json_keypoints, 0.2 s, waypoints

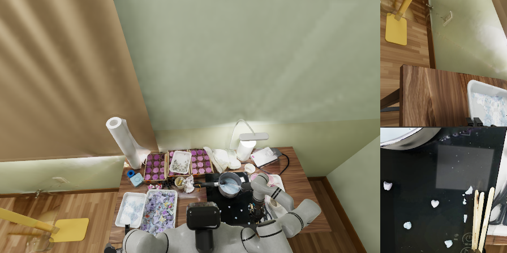R 136 -320 104, -34 -8 -94, 9 -99 5, 1. L 137 422 107, 60 35 -72, 79 -11 61, 5. Camera -88 34 1276, 63 0 -78, -4 -100 -3
{"right": {"points": [176.2, -311.2, 216.5, 134.8, -309.8, 103.4, 136.8, -331.0, 104.4]}, "left": {"points": [64.8, 380.0, 192.9, 147.3, 420.4, 114.5, 127.2, 423.3, 99.1]}}

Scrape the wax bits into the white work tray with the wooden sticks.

{"right": {"points": [170.3, -306.3, 215.1, 128.7, -308.0, 102.1, 130.4, -327.9, 103.5]}, "left": {"points": [60.9, 367.1, 192.4, 146.4, 393.4, 111.8, 131.2, 398.4, 99.8]}}
